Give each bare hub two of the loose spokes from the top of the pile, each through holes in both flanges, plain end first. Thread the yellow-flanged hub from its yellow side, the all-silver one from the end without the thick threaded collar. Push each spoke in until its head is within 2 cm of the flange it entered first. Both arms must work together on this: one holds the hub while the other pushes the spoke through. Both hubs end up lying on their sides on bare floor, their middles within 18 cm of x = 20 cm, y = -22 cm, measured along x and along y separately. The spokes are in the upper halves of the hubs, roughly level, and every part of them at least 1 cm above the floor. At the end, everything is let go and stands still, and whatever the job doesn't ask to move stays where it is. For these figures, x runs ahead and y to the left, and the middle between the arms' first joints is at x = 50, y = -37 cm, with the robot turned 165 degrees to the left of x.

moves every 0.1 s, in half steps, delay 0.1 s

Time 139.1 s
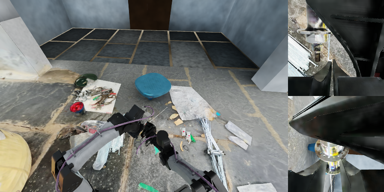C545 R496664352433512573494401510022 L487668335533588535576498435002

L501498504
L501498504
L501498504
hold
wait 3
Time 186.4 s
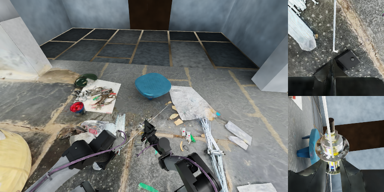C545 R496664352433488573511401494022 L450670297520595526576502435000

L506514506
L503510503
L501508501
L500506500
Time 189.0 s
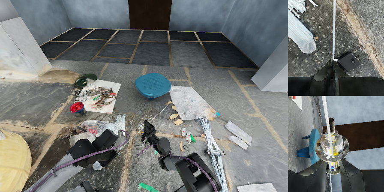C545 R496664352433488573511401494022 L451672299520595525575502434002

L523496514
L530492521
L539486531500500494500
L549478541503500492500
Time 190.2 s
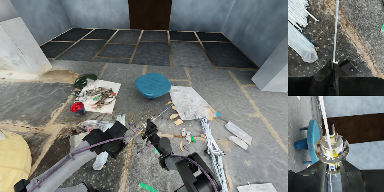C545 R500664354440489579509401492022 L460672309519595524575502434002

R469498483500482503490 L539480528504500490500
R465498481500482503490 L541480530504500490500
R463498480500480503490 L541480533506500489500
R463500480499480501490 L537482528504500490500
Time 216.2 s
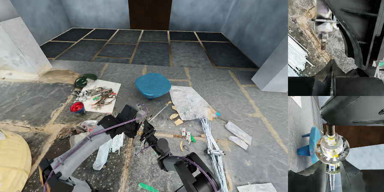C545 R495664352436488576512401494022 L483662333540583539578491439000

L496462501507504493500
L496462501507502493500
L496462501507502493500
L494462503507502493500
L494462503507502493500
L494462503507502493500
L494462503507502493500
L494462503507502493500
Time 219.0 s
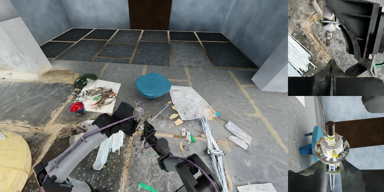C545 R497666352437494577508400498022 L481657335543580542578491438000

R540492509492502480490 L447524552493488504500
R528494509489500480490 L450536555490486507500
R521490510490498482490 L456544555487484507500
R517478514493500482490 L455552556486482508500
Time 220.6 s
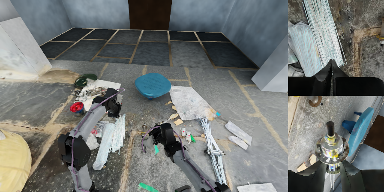C545 R515679352457557570464418545022 L448675370514591540598493483000

R515508524482506479490 L453588547483468511500
R515506524483506480490 L455586542484470510500
R514506526483506480490 L462596535487472510500
R513510524480508480490 L466602528489476508500
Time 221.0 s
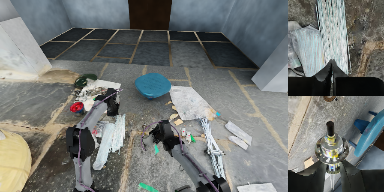C545 R518683353466570563457429555022 L442685377506593535600496496000

R511510523480508480490 L473602521489480508500
R513514521477508480490 L479588504486484508500
R511516520476508479490 L483574491484488507500
R510522521473508476490 L487558487487492507500
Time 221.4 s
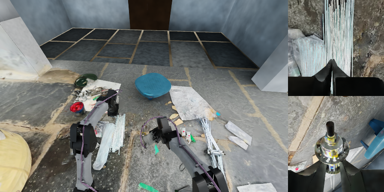C545 R521686353477581553452443566022 L439692382502593536600497503000

R508528520469508474490 L487554487489492506500
R510534518468508473490 L486554486486492506500
R510536518466510472490 L487554484486494506500
R510540516466510472490 L487552484486494506500
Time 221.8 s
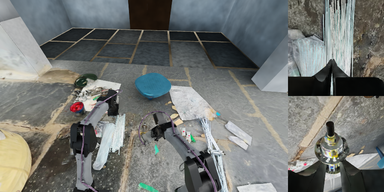C545 R524692354490593536447464577022 L439692382502593537600497504000

R510542516466512474490 L487552484486494506500
R510548513466512474490 L487552484486494506500
R511554511466514474490 L487552484486494506500
R507556510472512477490 L487552484486494506500
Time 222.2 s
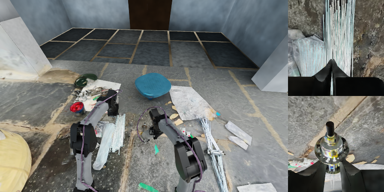C545 R526699355504598517447488584022 L439692382502593536600497504000

R506554506477510483490 L490548484489494506500
R506544503483508486490 L494534489492496503500
R504536501486508489490 L497514497
R501526501490508490490
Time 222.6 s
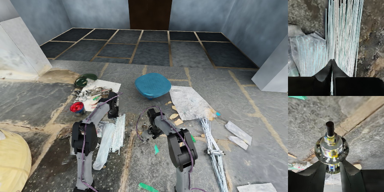C545 R527707356512599506449501586022 L438698380499595531600499506000

R500524500492506491490
R501524499493506493490
R500524500493504493490
R499528499494504494490
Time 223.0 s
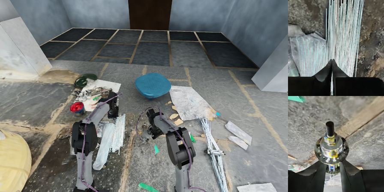C545 R527709356514599504450503586022 L438698380499595531600499506000

R499530499494504494490
R500532497494504494490
R501532493492504494490
R503530489490504493490
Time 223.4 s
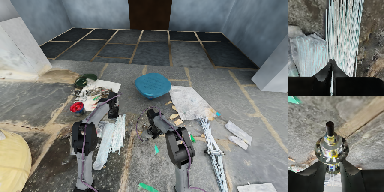C545 R527710357513599505450502586022 L438698381499595531600499506000

R503528486490504493490
R503526486492504494490
R504524487492504494490
R503524486490504493490
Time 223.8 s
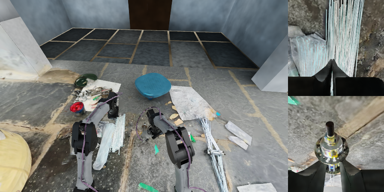C545 R527711357513599505450502586022 L438699380499595531600499506000

R504524484490504493490
R504524484490504493490
R503524486490504493490
R504524484490504493490
R503524486490504493490
R503524486490504493490
R503524486490504493490
R504524487492504494490
R504524487492504494490
R503520489492504494490
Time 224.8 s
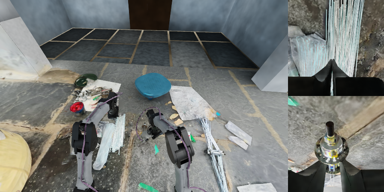C545 R527712357514599505450503587022 L438699380499595531600499506000

R503516489494502494490
R501516490494502494490
R501514490494502494490
R503516489493502496490
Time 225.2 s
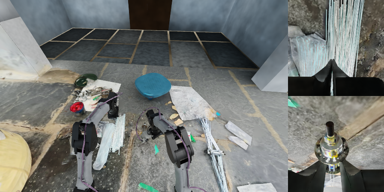C545 R527712357514599504450503587022 L438699380499595531600499506000

R504516490493502496490
R503516492493502496490
R503516492493502496490
R503514492493502496490
R503514492494502497490
R503514492494502497490
R503518492494502497490
R503522492493502496490
R503526489493502496490
R504528487493502496490
R504530487493502496490
R506532486493502496490
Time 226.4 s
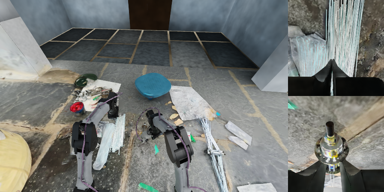C545 R526713357514599504450503587022 L438699380499595531600499506000

R506534486492502494490
R506534483492502494490
R506534483492502494490
R506534483492502494490
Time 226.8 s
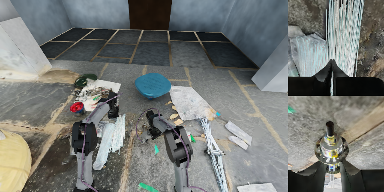C545 R526715357514599505450503587022 L438699380499595531600499506000

R506534486492502494490
R506538483490502496490
R504538482490502496490
R500500500500500500490
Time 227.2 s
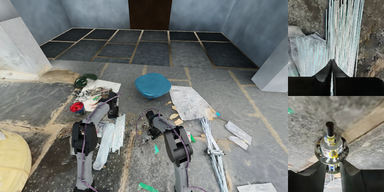C545 R526715358514599505450503587022 L438699380499595531600499506000

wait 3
R500502500500500500517
R500502500500500500517
R501502499500500500515
R500502494
R500504494
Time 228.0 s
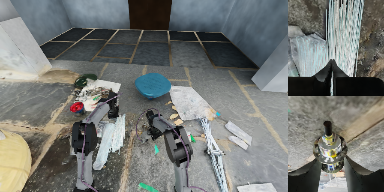C545 R526715359515599507450501587038 L438699380499595531600499506000

R500502494
R501502493
R496468490
R492434489
R466406497497492503507
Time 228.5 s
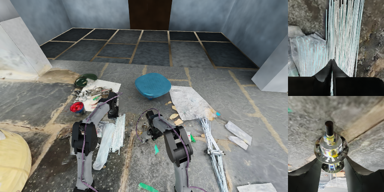C545 R527714357515599505450504586038 L438699380499595531600499506000

R438388514503484508507
R416412518501474513500
R411440515497466514500
R424468508494468514500
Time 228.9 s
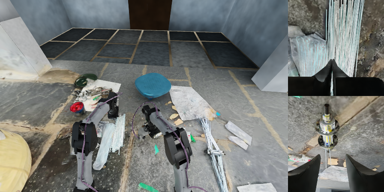C545 R519699359514599506443503582044 L438699380499595531600499506000

R422492507490466513500
R426510503484466510500
R426518503483468508500
R445520498484476507500
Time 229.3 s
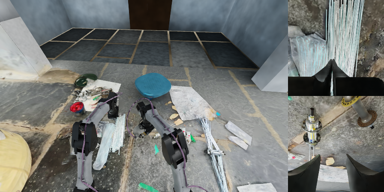C545 R508693361508599508430500572044 L438699380499595531600499506000

R455524497486480506500
R460528497486482506500
R460530497486482506500
R462532493487484504500
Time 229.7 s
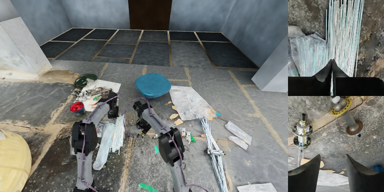C545 R502694362505600506424500565044 L438699380499595531600499506000

R466528491487486504500
R467526493487488504500
R470526496487488504500
R472528494487488504500
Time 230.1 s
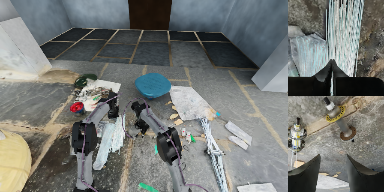C545 R498695363504600505420500560044 L438699380499595531600499506000

R475528491489490503500
R479526490489492503500
R482522490490494501500
R486522491490496501500
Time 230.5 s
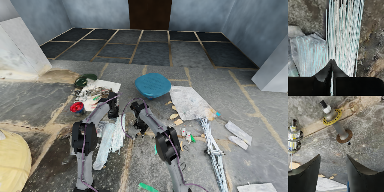C545 R496696363503600504418500557044 L438699380499595531600499506000

R487522490490496501500
R487522490490496501500
R487522490490496501500
R487522490490496501500
R487522490490498501500
R492520491490498501500
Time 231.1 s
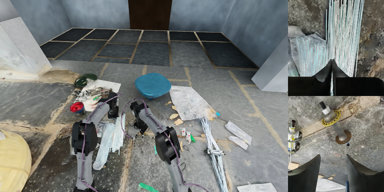C545 R496697363503600503417500556044 L438699380499595531600499506000

R493514493493498501500
R493512493493498501500
R494512494493498501500
R494512494493500501500
R494512494493500501500
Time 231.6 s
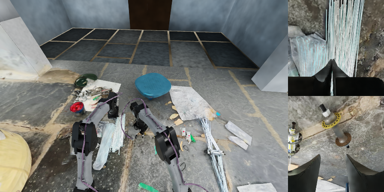C545 R495697362502600502417501556044 L438699380499595531600499506000

R494514494
R494514494
R494514494
R494514494
R496514493
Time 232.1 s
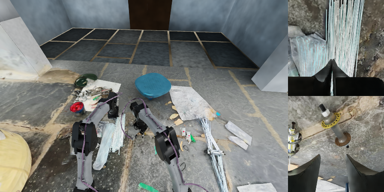C545 R495697362502600502417501556044 L438699380499595531600499506000

R496514493
R496514493
R496514493
R496514493
R496512496
R496506499
hold
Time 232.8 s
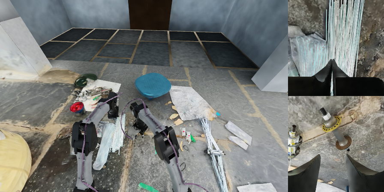C545 R495699362502600500417502556044 L438699380499595531600499506000

hold
hold
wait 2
R499522507
R497542517
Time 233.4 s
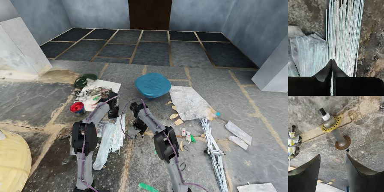C545 R495699362502600499417502556044 L438699380499595531600499506000

R497558517
R501560513
R507554501
R511540494
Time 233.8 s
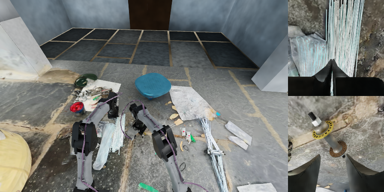C545 R493705365501600501417501556044 L438699380499595531600499506000

R513540493
R513538493
R513540493
R514540492
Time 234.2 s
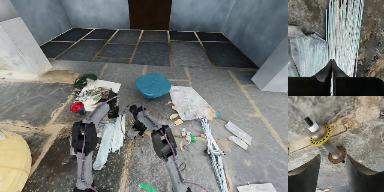C545 R493709365501600501417500556044 L438699380499595531600499506000

R514538492
R514536492
R514536492
R514530492
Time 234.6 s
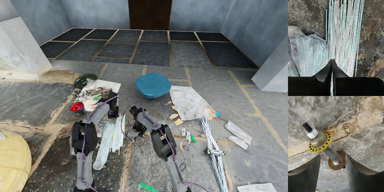C545 R493712365501600501417501556044 L438699380499595531600499506000

R513526490
R514520492
R513520493
R513520493
R513520493
R513518493
R513518493
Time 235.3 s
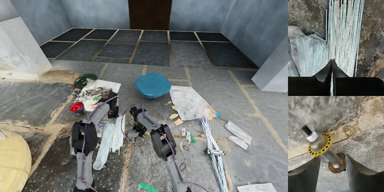C545 R493713365501600500417501556044 L438699380499595531600499506000

R510514493
R509512494
R509512494
R509512494
R509512494
R509512494
R507510493
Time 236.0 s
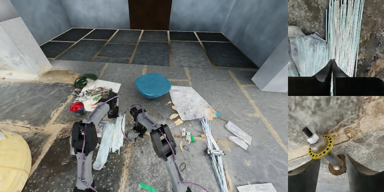C545 R493714365502600500417502555044 L438699380499595531600499506000

R506508494
R503504497
hold
hold
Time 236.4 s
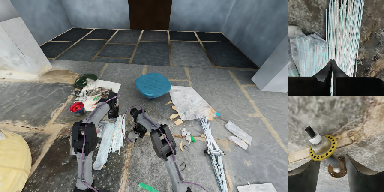C545 R494716364503600499417503555044 L438699380499595531600499506000

hold
R503500500501500501460
R503500500501500501460
R500496500500500500474
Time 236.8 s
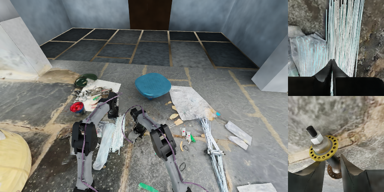C545 R494716364503600499416503555022 L438699380499595531600499506000

R501492501501500501483
R500492503501500501483
R500492503501500501483
R500492503
R500492503
R500492503
R500492503
R500492503
R500492503
R500492503
R500492503
R500492503
R500492503
R500492503
R500492503
R500492503
R500492503
R500492503
R500492503
R500492503
R499492504
R500492503
R499492504
R499492504
R499492504
R499492504
R499492504
R499492504
R499462501504502507490 L523508509500500500514
R499432501507502513490 L545514520500500500514
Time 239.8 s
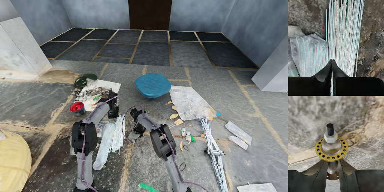C545 R494717364502600499416503555017 L438699380499595531600499506001

R499424501508502514490 L549514524501498501511
R497408500518502524490 L562520528
R496402501528504531490 L568522531504496501500
R496404499531506537490 L549526527506496500500
